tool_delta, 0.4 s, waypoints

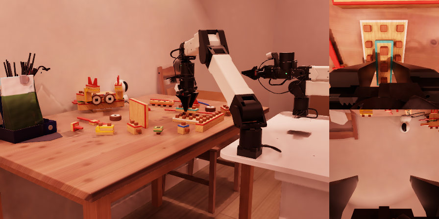R 391 144 1496, -80 5 60, -60 -3 -80, 88. L 98 279 1328, 1 100 0, -52 1 -85, 31. Camera 334, 0 21 98, 100 0 0

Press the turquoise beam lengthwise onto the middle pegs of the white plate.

R500500500 L501500503500500500487
